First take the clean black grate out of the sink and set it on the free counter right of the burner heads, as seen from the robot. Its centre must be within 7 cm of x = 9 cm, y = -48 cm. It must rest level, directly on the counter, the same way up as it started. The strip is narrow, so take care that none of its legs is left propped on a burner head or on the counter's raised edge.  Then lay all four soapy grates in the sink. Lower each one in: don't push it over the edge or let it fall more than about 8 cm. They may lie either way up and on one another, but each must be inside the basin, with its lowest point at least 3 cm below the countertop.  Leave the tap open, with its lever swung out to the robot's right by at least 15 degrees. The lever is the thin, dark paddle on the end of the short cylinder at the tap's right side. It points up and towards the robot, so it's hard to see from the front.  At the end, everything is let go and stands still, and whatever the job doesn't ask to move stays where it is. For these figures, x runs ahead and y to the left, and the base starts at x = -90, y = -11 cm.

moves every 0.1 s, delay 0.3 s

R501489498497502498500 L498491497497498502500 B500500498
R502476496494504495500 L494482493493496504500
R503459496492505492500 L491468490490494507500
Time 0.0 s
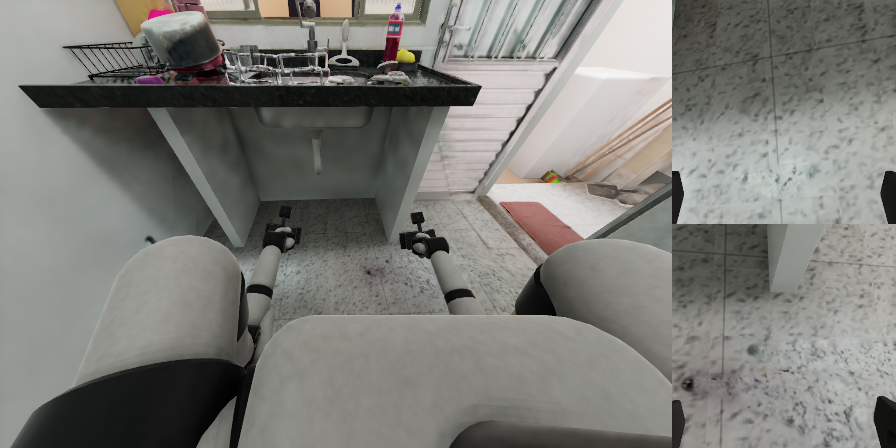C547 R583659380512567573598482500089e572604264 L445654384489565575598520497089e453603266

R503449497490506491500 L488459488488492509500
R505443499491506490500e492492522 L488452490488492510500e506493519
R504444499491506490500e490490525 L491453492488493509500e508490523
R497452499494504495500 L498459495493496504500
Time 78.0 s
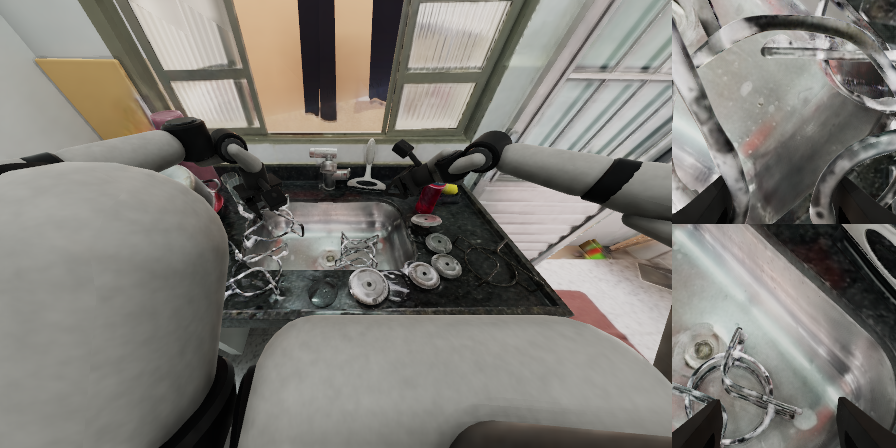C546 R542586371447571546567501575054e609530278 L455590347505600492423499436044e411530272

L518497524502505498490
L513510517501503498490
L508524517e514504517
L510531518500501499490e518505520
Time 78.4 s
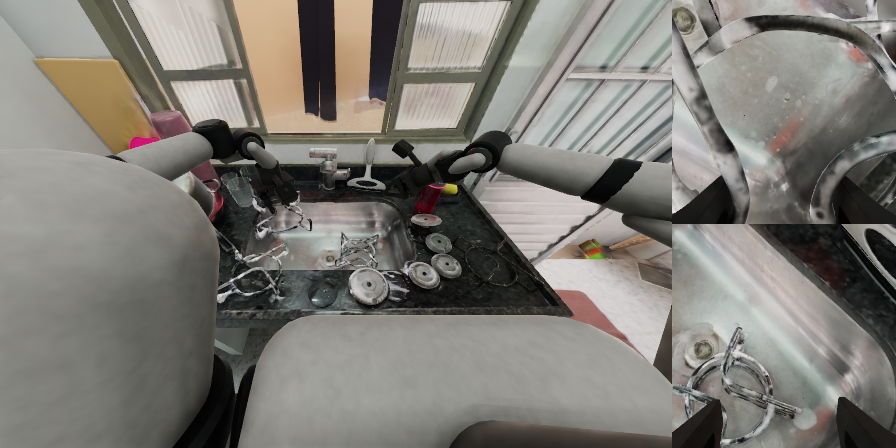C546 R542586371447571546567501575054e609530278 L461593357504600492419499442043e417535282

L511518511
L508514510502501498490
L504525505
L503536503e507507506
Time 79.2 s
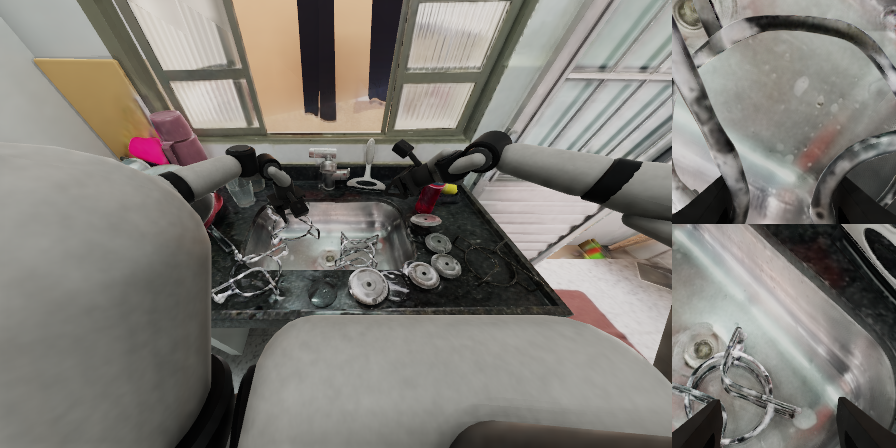C546 R542586371447571546566501575054e609530278 L462616361502599489417496444043e424542290

L504530497
L504528498
L504529502
L503536502
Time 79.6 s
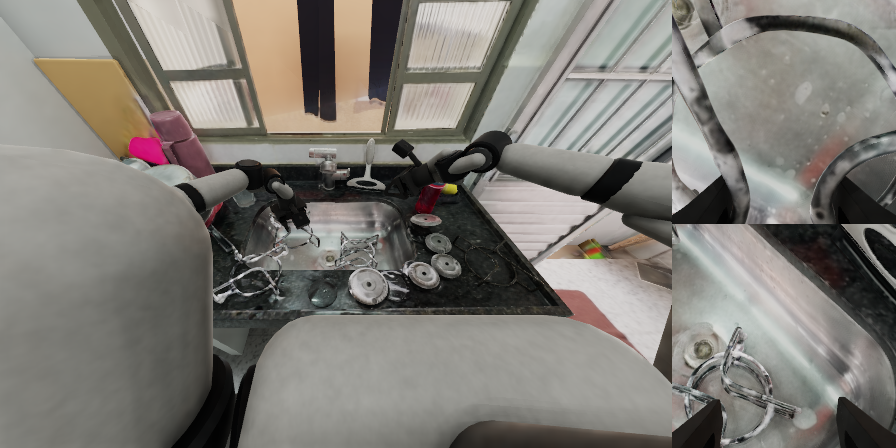C546 R542586371447571546566501575054e609530278 L463626362502600491417497444043e426547291

L504528498
L505528498
L505529502
L505532502
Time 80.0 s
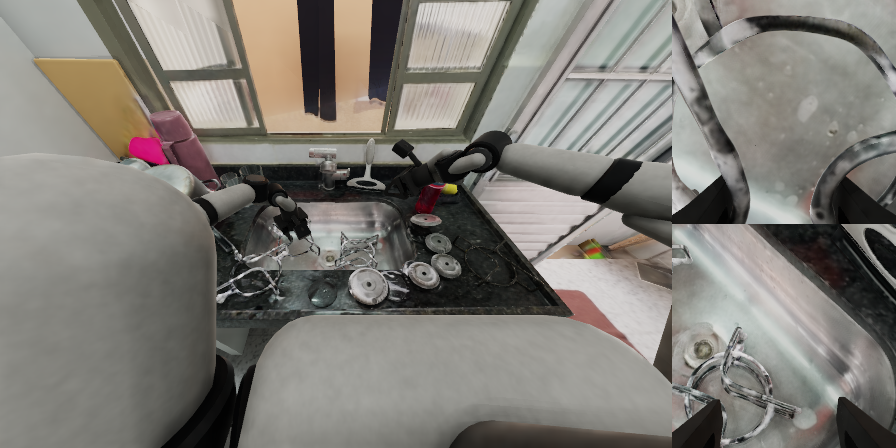C546 R542586371447571546566501575054e609530278 L462638362502600491417497444043e429553293

L505525498
L506520499
L504516502
L504514502
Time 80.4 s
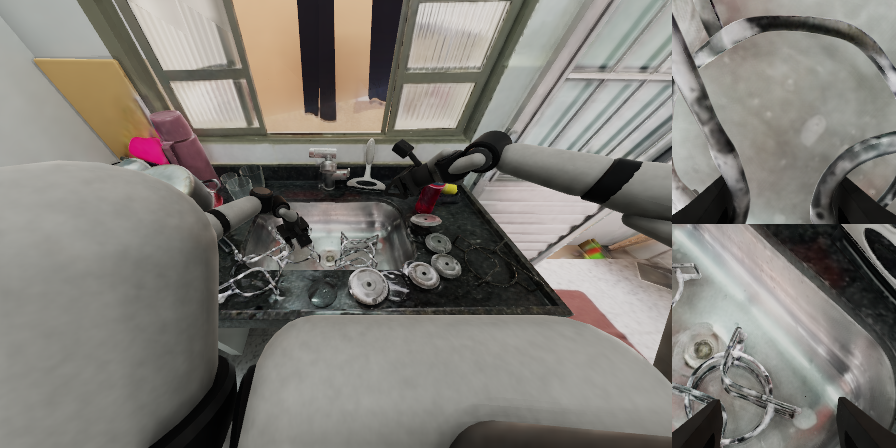C546 R542586371447571546566501575054e609530278 L463649362502600491417497444043e433559294

L505513500
L504509499
L504507500
L503507500
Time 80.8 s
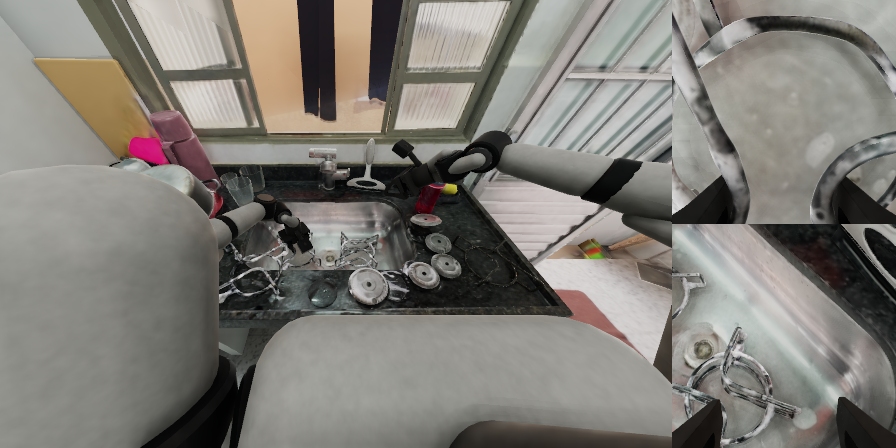C546 R542586371447571546566501575054e609530278 L463654363502600492417498445043e436562295

L503508501
L504508501
L504507500
L504506499
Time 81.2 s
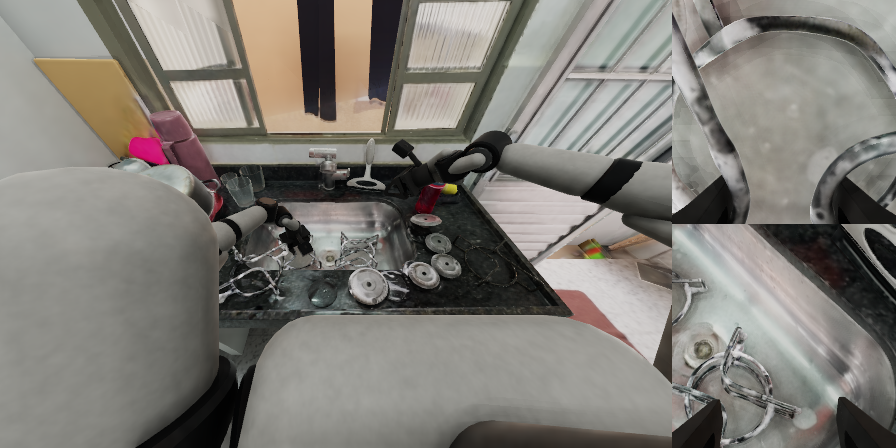C546 R542586371447571546566501575054e609530278 L463656363502600492417498445043e438564295

L504505500
L503503500500499499520
L503501500500499498520
L503501500500499498518
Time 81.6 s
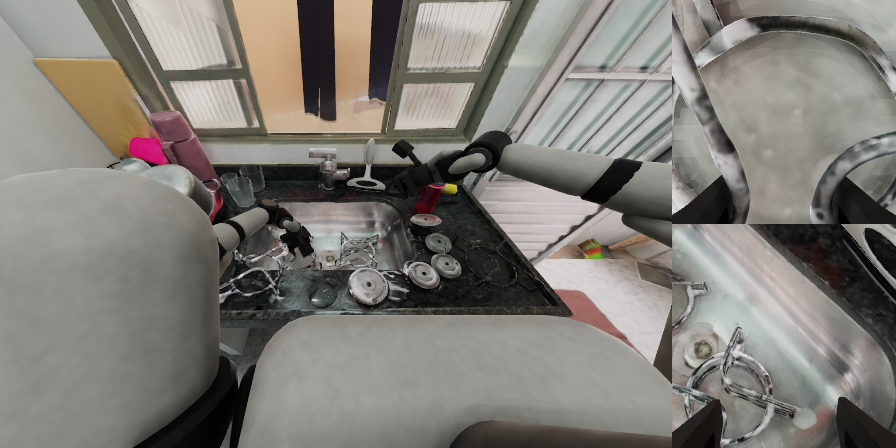C546 R542586371447571546566501575054e609530278 L463659363502600492417498445043e439565296

L502501499
L503502499
L502501499
L501501499
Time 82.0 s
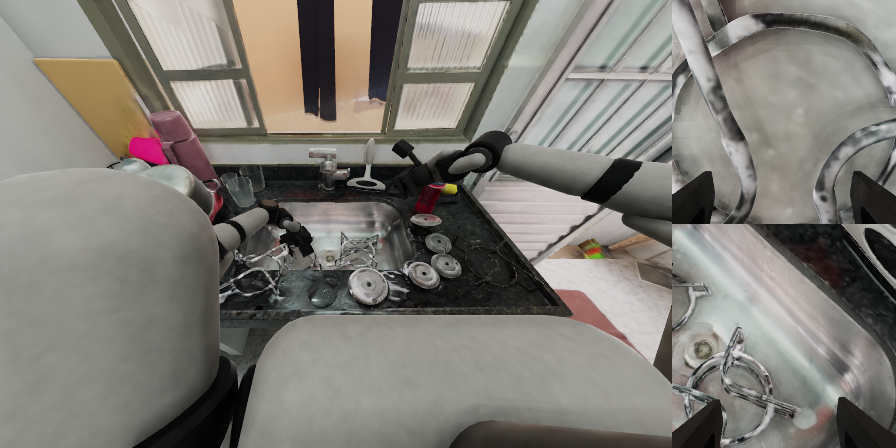C546 R542586371447571546566501575054e609530278 L463659363503600492417498444061e439565296

hold
hold
hold
hold
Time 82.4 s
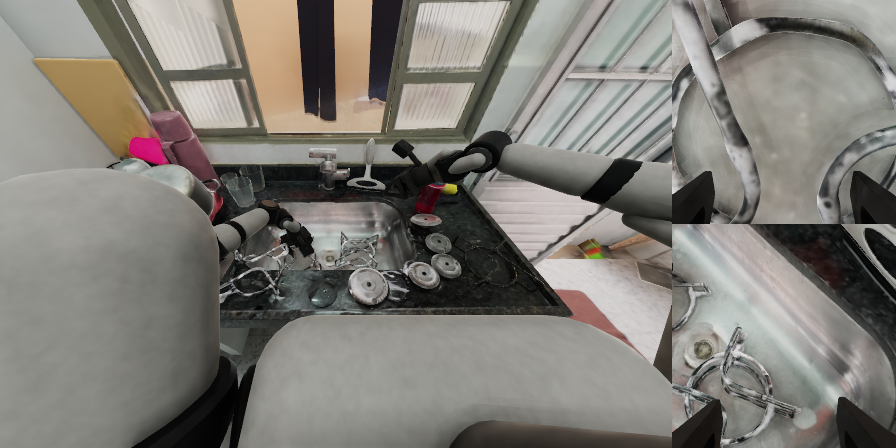C546 R542586371447571546566501575054e609530278 L463659363504600492417499444061e438564295

L500487500500500500505
L500475501500500500505
L495460500500495502506
L490449502500488502500
L489444500500484502500
L487447498499482503500
L489448494499482502500
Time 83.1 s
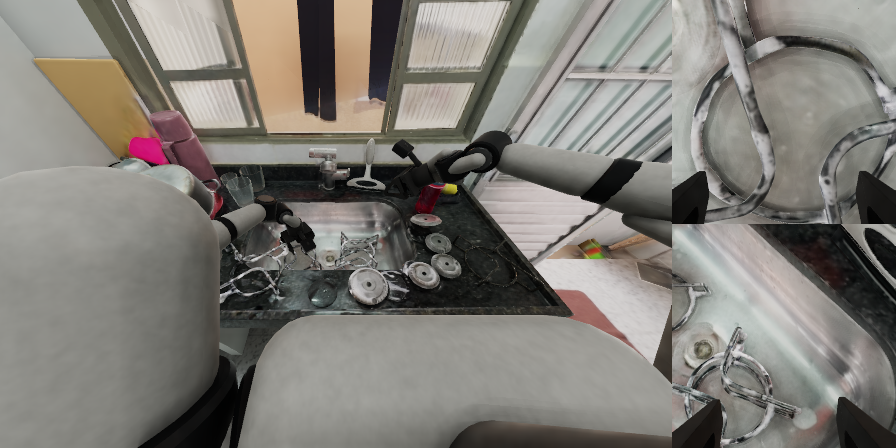C546 R542586371447571546566501575054e609530278 L466646362508599492421501438068e432559292

L490448495499482502500
L491447495498482502500
L492447495498482501500
L492450491499482501505
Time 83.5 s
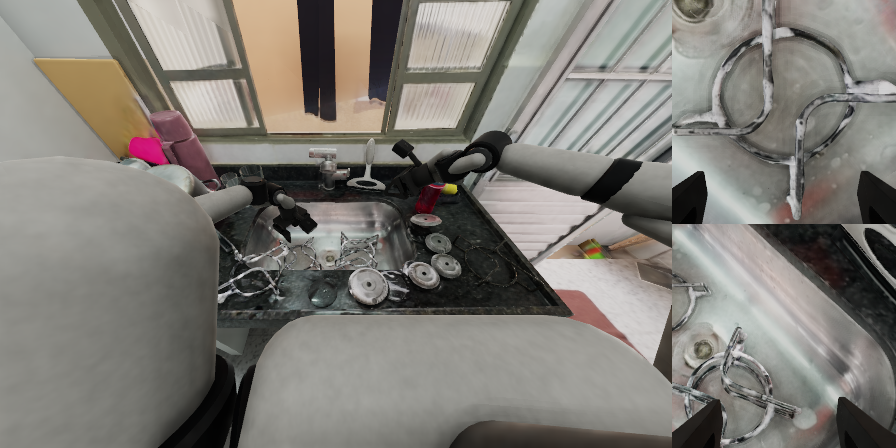C546 R542586371447571546566501575054e609530278 L464626361510599493440500420068e422547287

L490454488499482502505
L488461482498482501500
L487465479498482501500
L484473474498482501500
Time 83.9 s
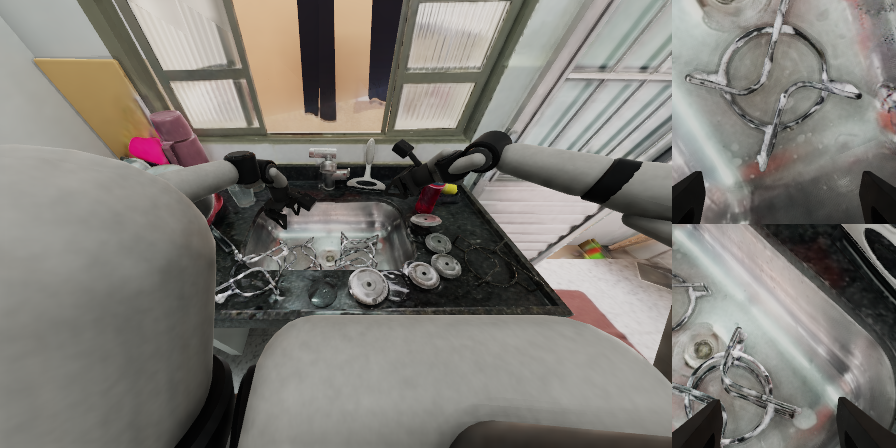C546 R542586371447571546566501575054e609530278 L462606359512599495464499407071e417535281

L484477471499482500500
L488487481500488500500
L486491480500489501500
L486493472499486500500
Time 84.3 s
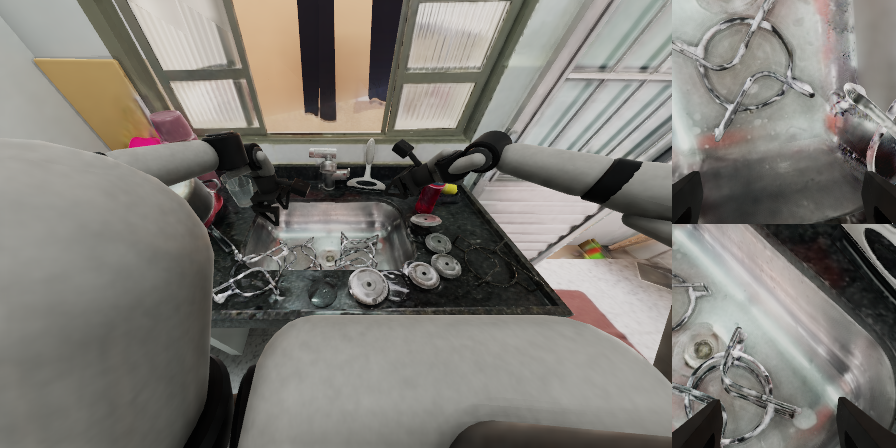C546 R542586371447571546566501575054e609530278 L458595349514599495488497401071e413525273

L486493474499488500500
L483493476500488501505
L484495469500487500505
L485496470499488500500
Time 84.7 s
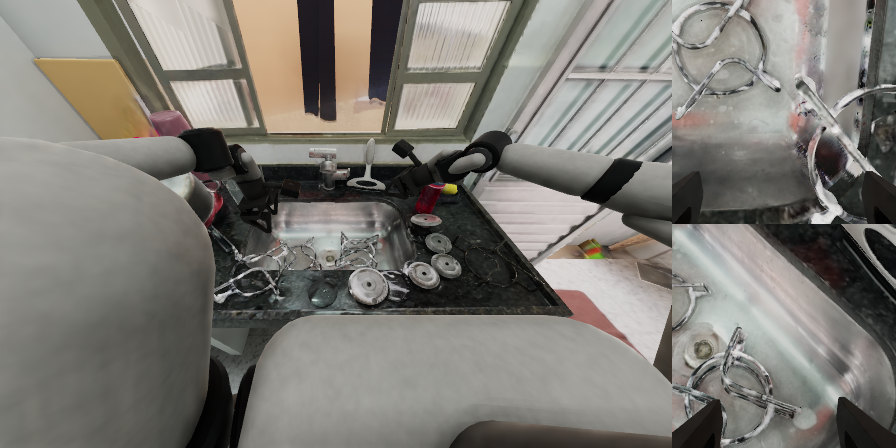C546 R542586371447571546566501575054e609530278 L453593341515599497504496400072e411517264

L484495475500488501500
L488495478500490501500
L490496479499492500500
L490496484500493500500
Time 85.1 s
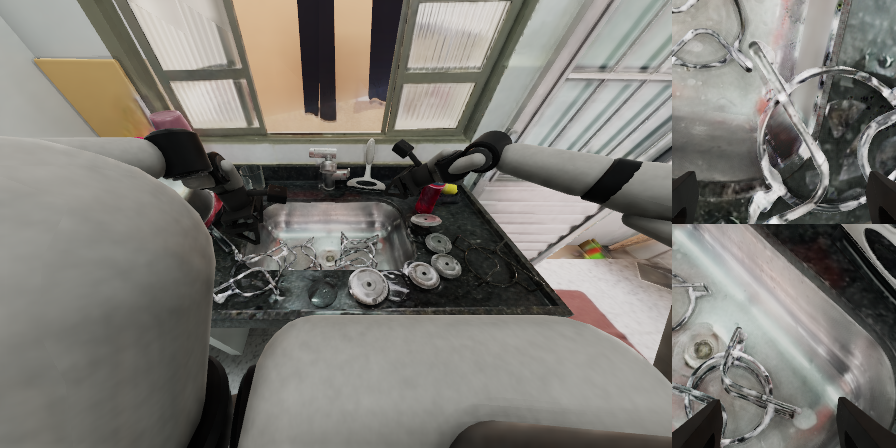C546 R542586371447571546566501575054e609530278 L448592331516599499520496402075e411511254

L493496486500494500500
L495496488500495500500
L496497490500496501500
L496498491499496501500
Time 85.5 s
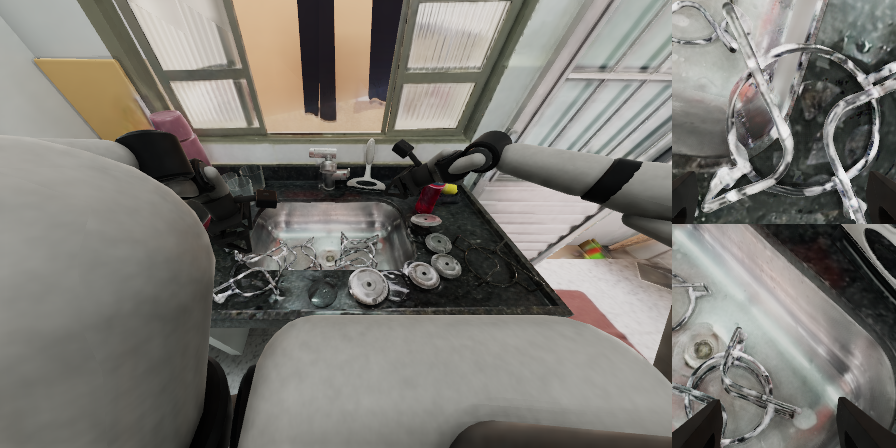C546 R542586371447571546566501575054e609530278 L445591324517599501529496404075e412507248

L497498491499497500500
L497497491500497500500
L497497491500497500500
L499497494
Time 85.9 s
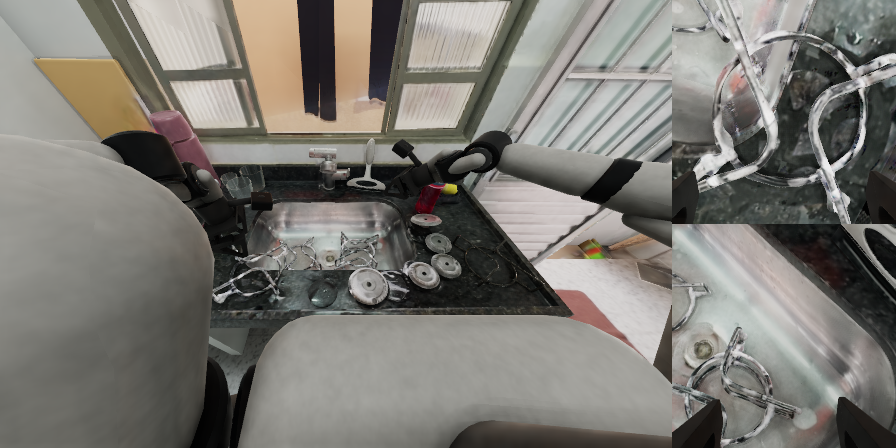C546 R542586371447571546566501575054e609530278 L443591321516599501534495406075e412505245

L499498497
L501498498
L501498498
L501498498
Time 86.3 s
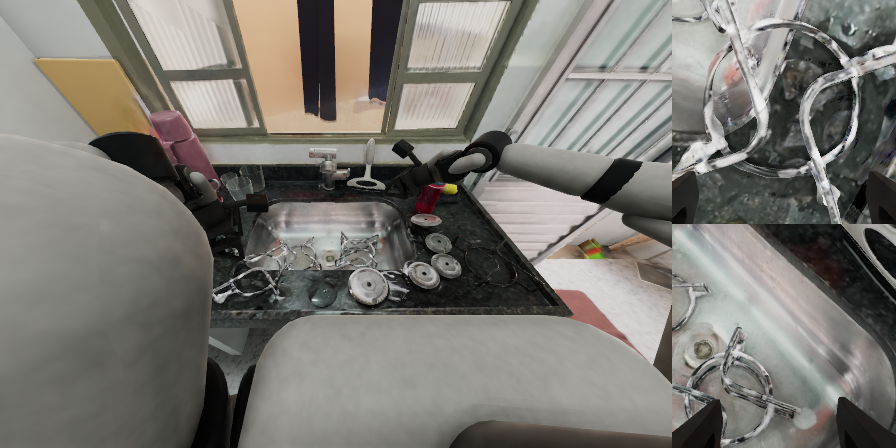C546 R542586371447571546566501575054e609530278 L442591320516599501536495407075e413504243

L501498498
L501498498
hold
hold
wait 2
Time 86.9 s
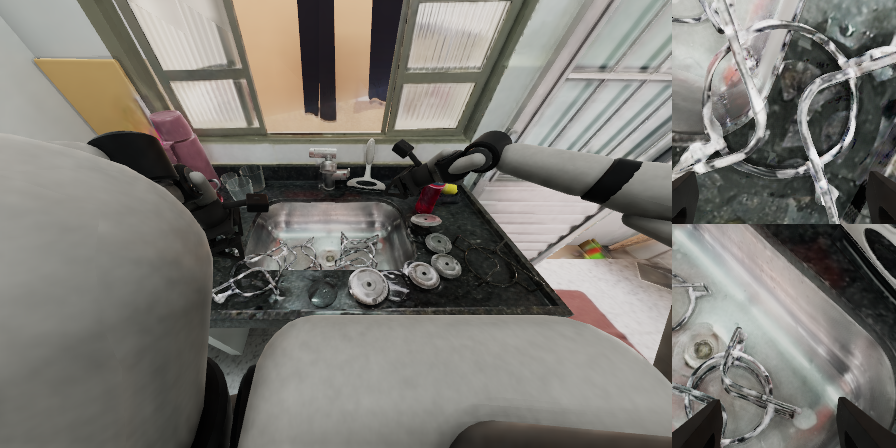C546 R542586371447571546566501575054e609530278 L443591319516599502536495407075e413504243

L500512499
L501525499500499500500
L502535499499498500500
L501539499
L500524500
L500517500
L499515503
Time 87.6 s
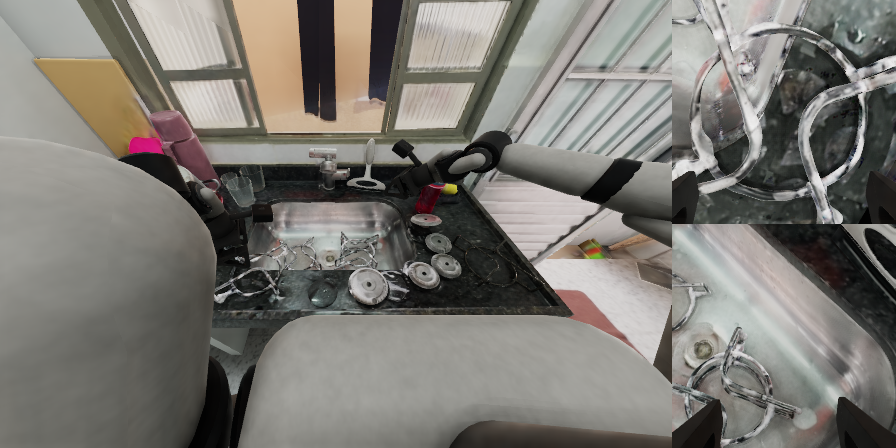C546 R542586371447571546566501575054e609530278 L444601319517599502538496408075e412507246

L499518503
L501520500
L501516501
L500514501
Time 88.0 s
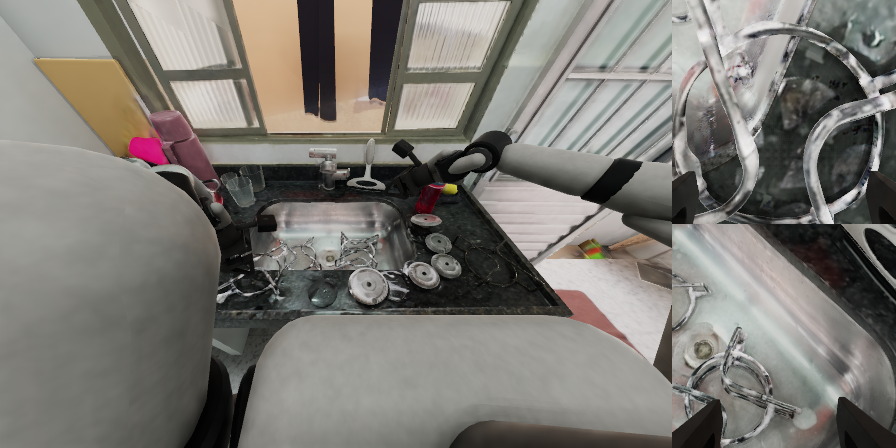C546 R542586371447571546566501575054e609530278 L444608319516599502539495408075e411510250

L499510502501500500488
L500508501500500499488
L500505501500500500460
L500502501500500500460
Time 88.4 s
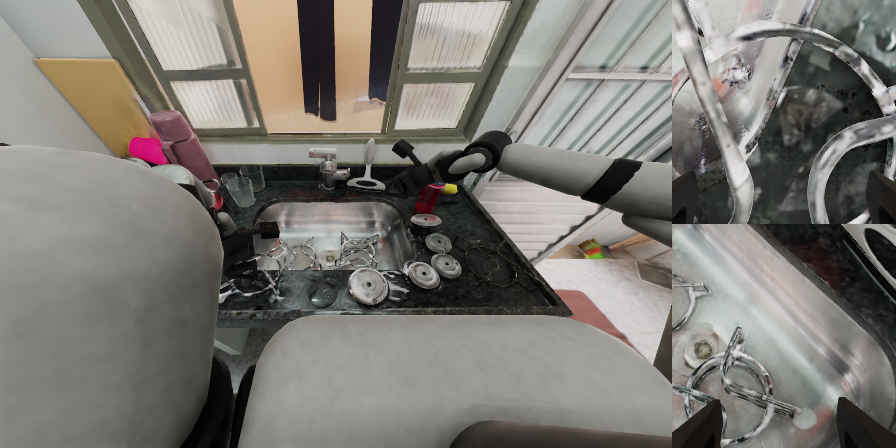C546 R542586371447571546566501575054e609530278 L444613319516599502539495408070e410513252

L500502501500501500460
L500501501500501500460
L500502500500500500460
L500502501500500500460
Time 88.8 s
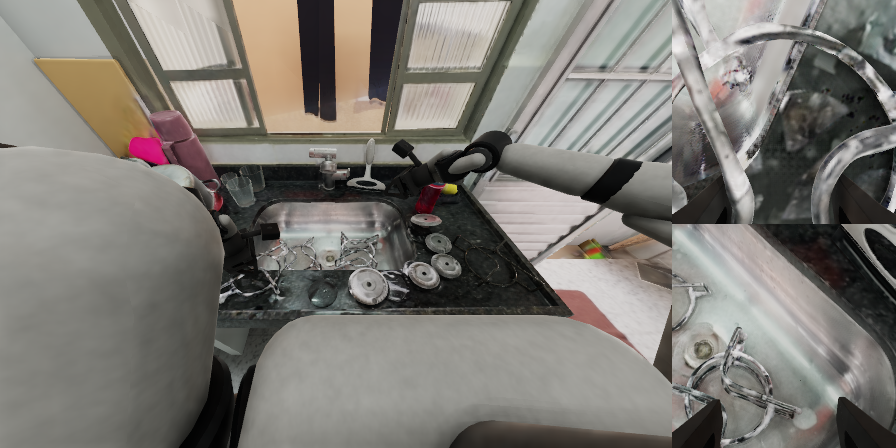C546 R542586371447571546566501575054e609530278 L444613319517599502539495408044e410514252

L500491500
L500481499
L499471499
L499464502
L498475503
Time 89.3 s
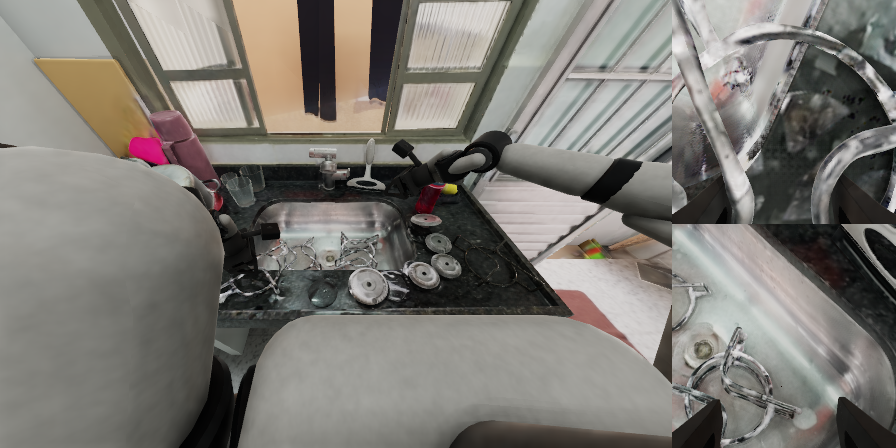C546 R542586371447571546566501575054e609530278 L444612318517599501538494408044e410513251

L499488502
L500496499
L501497499
L501497499
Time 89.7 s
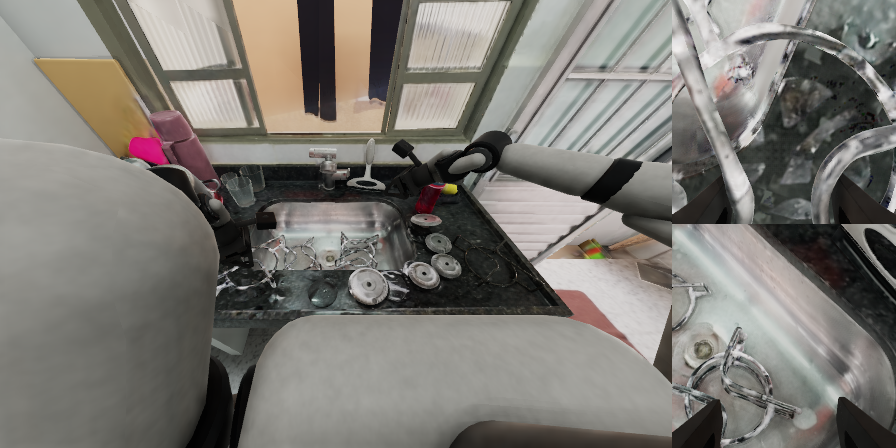C546 R542586371447571546566501575054e609530278 L444604319517599502538495408044e411509248

L500497499
L500497500
L500497501
L501498501
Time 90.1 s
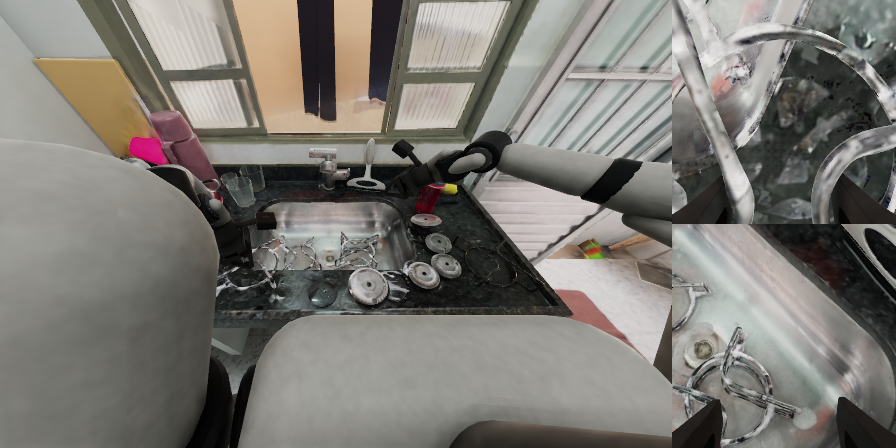C546 R542586371447571546566501575054e609530278 L444604319517599501538494408044e411509248

L500498501
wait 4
L502491507500505500490
L503482513500509500490
L508483526502512501490
L514490531501514500490
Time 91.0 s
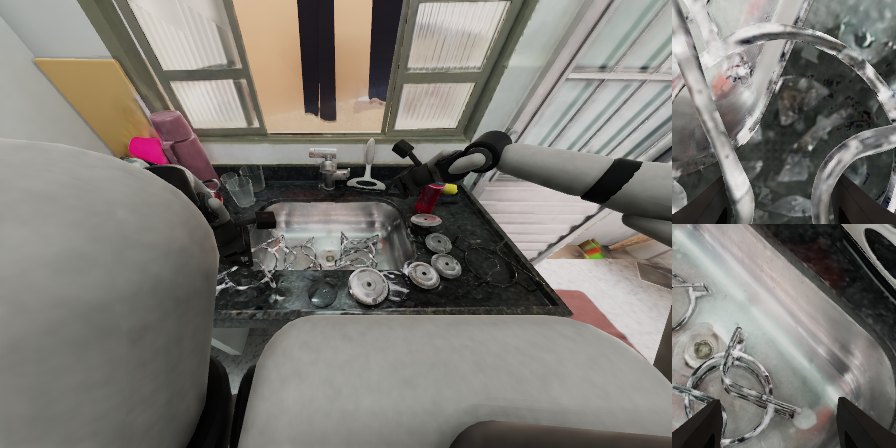C546 R542586371447571546566501575054e609530278 L444603318517598499537493407044e411509249

L516497526500513499490
L518501525500512499490
L518503528500512500490
L521504530500513500490
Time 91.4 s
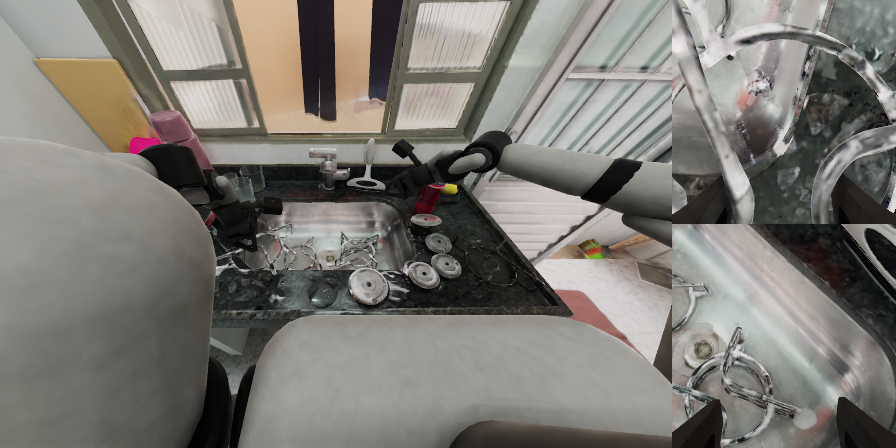C546 R542586371447571546566501575054e609530278 L449596329517599498520495402044e411512255

L522508529500514500490
L521511529500515499490
L517510524500513499490
L514518521500509500490
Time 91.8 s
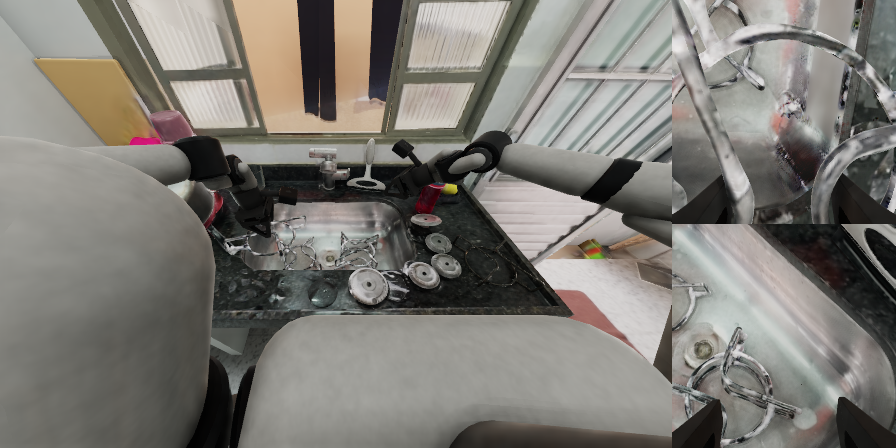C546 R542586371447571546566501575054e609530278 L456597341515599496503495400044e412519266

L512526521499506500490
L512528519499504499490
L509531515499503499490
L505534513
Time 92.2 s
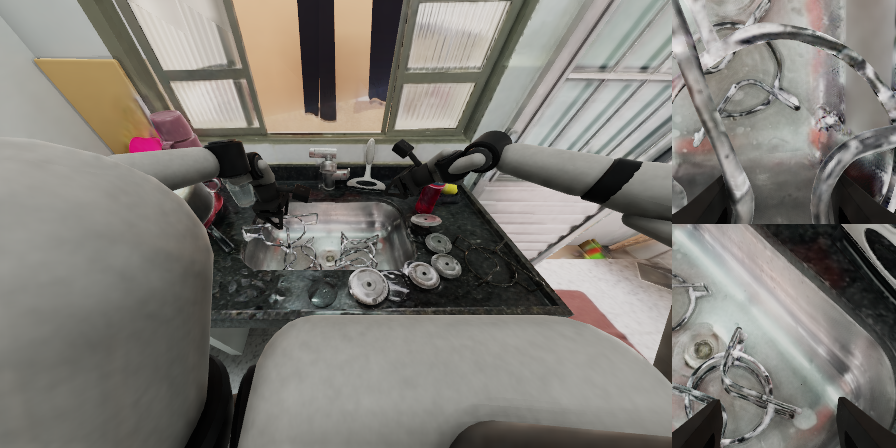C546 R542586371447571546566501575054e609530278 L461603350515599494490496401044e414528275

L502537513
L502525506
L503525507
L502529511
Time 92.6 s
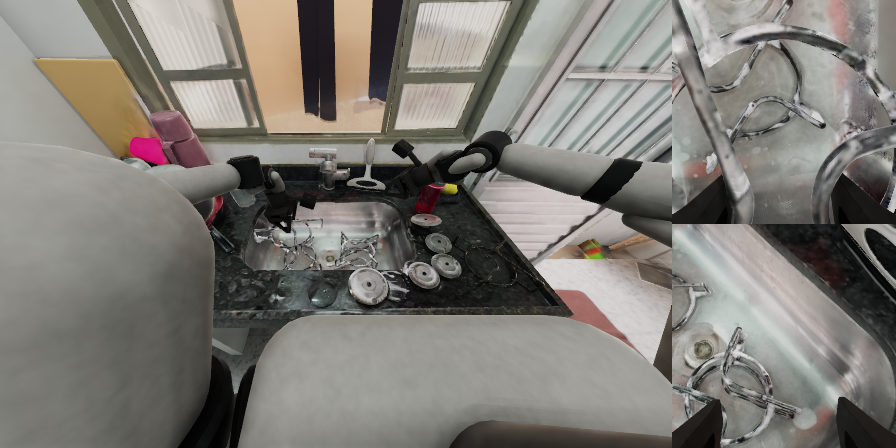C546 R542586371447571546566501575054e609530278 L463615356515599492488494401044e418536282

L502538512
L503528504
L503525506
L501526511
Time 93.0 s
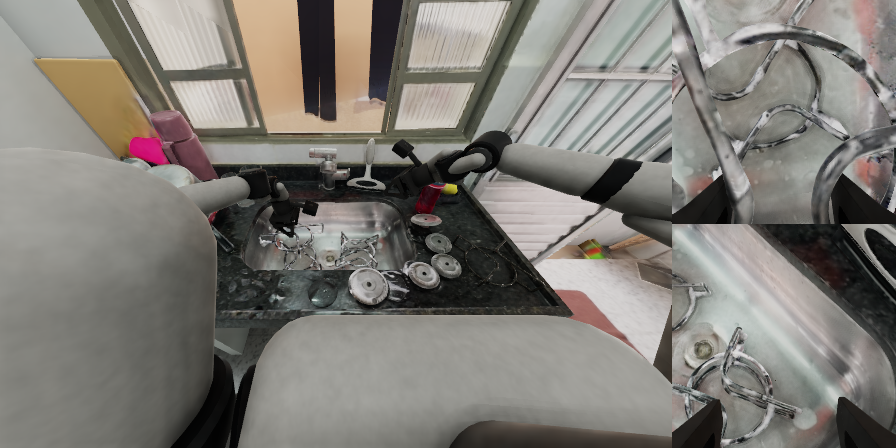C546 R542586371447571546566501575054e609530278 L463626359515599492488494401044e421543285

L501529511
L503524502
L504519502
L502515504
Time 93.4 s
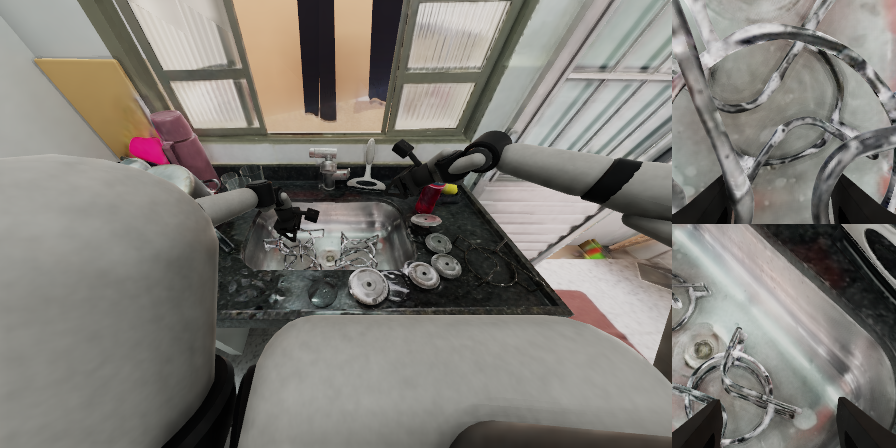C546 R542586371447571546566501575054e609530278 L463636362515599492488494401044e424550288

L501515503
L501514501
L501511500
L501508501
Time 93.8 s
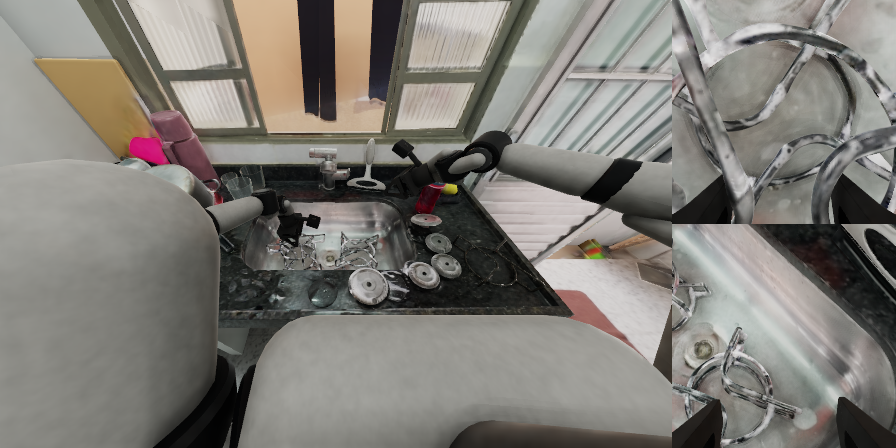C546 R542586371447571546566501575054e609530278 L464641363515598492488494401044e426554289

L501508501
L500509502
L500510501
L500509500
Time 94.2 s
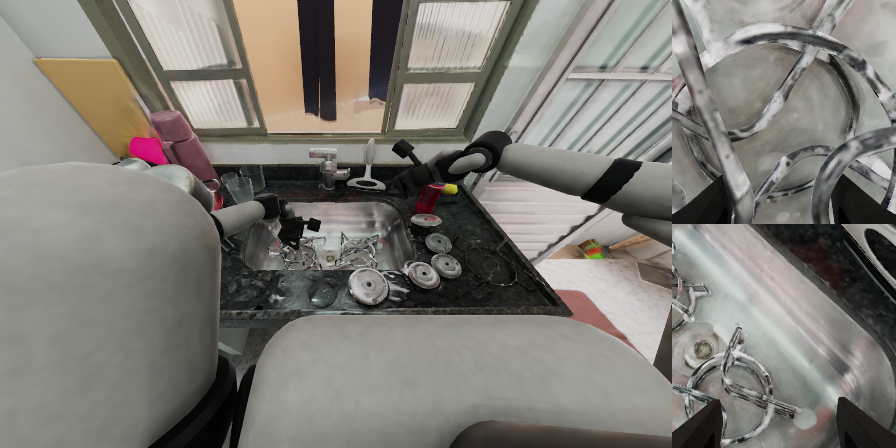C546 R542586371447571546566501575054e609530278 L464645362516598492488493401044e427556289

L501508499
L501505501501501500519
L500503501501500500519
L500503501501500500518
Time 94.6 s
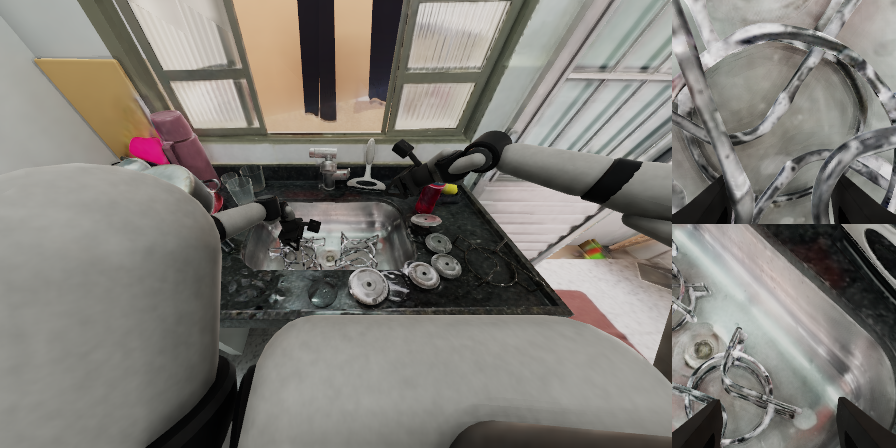C546 R542586371447571546566501575054e609530278 L464647363516598492488493401044e428557290

L500504499
L500503500
L500503499
L500503498
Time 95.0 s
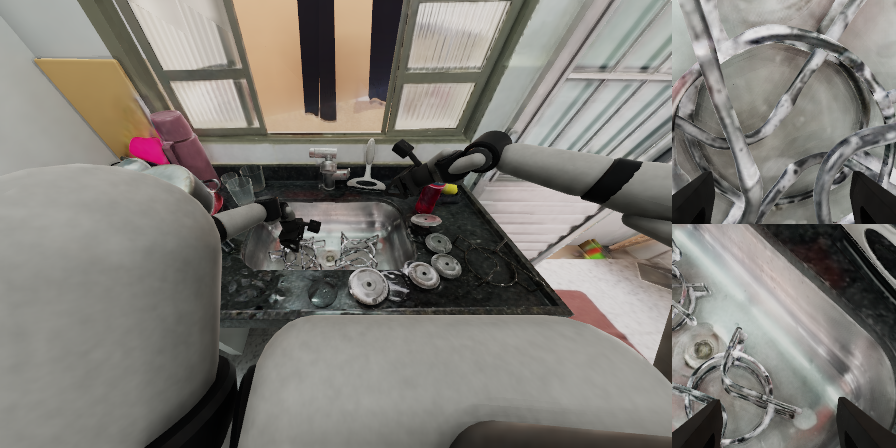C546 R542586371447571546566501575054e609530278 L464647363516598492488494401061e428558290

L500502498
hold
hold
hold
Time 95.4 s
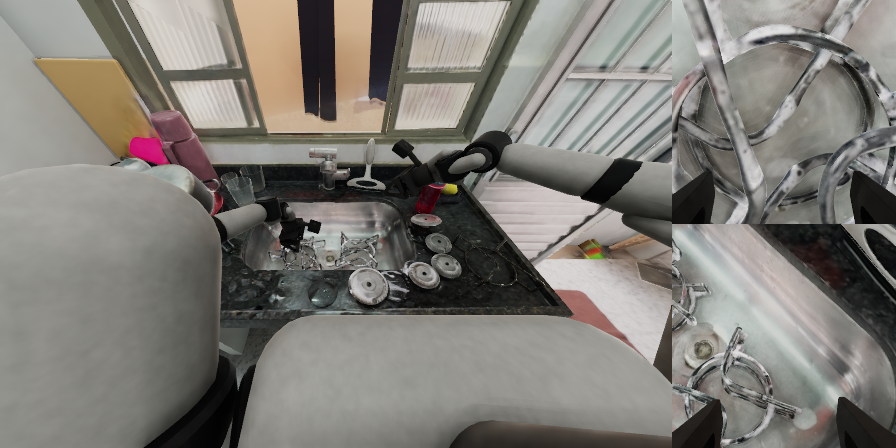C546 R542586371447571546566501575054e609531279 L464647363516598493488495401061e428558290

R494498508501503501500 L499488500500500501505
R487497516503505502500 L498477501500500500505
R481495524504507504500 L496465499500500500505
R479497526504509505500 L493459498
R481498524503508504500 L492462498
R479499523503507504500 L493464494
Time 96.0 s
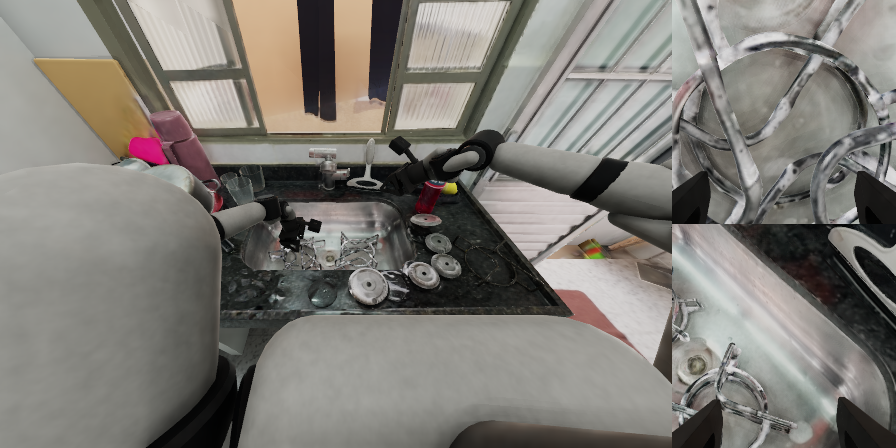C546 R538584377448568552571500571054e606533282 L465642363516598493486495401066e426554289

R479499527504509505500 L493464491
R478500526504509505500 L492463492
R478504524503507504500 L489463491
R480505525504507503500 L488464488500499500500
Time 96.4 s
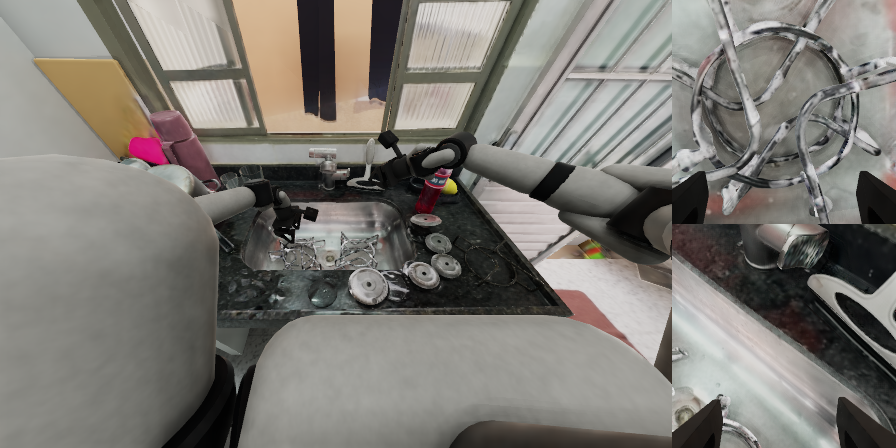C546 R530583388452562562579499562054e600540290 L463628361516598494486496401067e421546286

R481505525504506503500 L487466487
R483506519502505502500 L485466486500499500500
R488505516502504501500 L485466484500499499500
R491503514502504501500e484514507 L485467484
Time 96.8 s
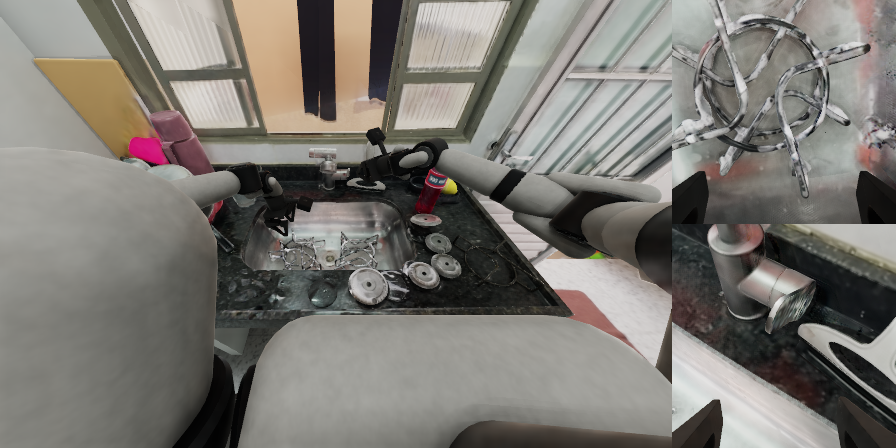C546 R522585397454556569584501555054e592547296 L459614358517598495487497401067e417537281

R496503509501503501500e491512503 L485470485500500499500
R499505502 L489473486
R502505500 L490476489501500499500
R503504501 L493479491
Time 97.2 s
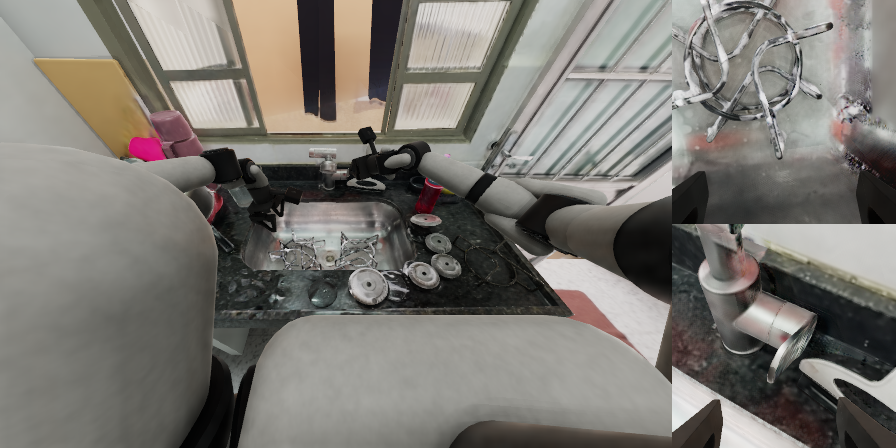C546 R517585403456553573586501551054e586551299 L453604352518598495487498401067e413528274

R503503501 L494484493
R502502500 L496486494
L498487495
L498488496
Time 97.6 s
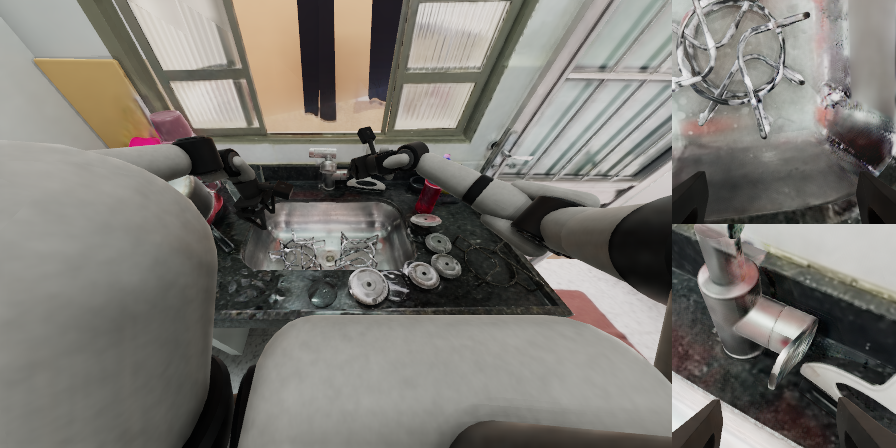C546 R518586403457553573586501550054e585552300 L449597349519598496488498401067e411522268

L499489495500500499500
L499489495
Re499506499 L498488495
Re499506499 L499489496
